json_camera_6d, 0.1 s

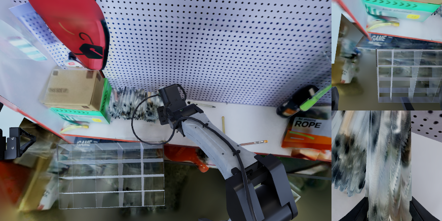R 11 5 692, -16 -7 98, 96 -24 14, 39. L -396 77 424, -1 4 100, 100 -5 1, 98. Camera 706, 0 -48 -88
{"right": {"position": [0.011, 0.005, 0.692], "rotation": [-0.225, -0.969, -0.104, 0.961, -0.238, 0.142], "gripper": 0.039}, "left": {"position": [-0.396, 0.077, 0.424], "rotation": [-0.054, -0.998, 0.041, 0.998, -0.054, 0.014], "gripper": 0.098}}

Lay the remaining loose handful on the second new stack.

{"right": {"position": [0.015, -0.003, 0.667], "rotation": [-0.106, -0.989, -0.099, 0.992, -0.113, 0.061], "gripper": 0.000}, "left": {"position": [-0.396, 0.077, 0.424], "rotation": [-0.053, -0.998, 0.040, 0.999, -0.053, 0.013], "gripper": 0.098}}
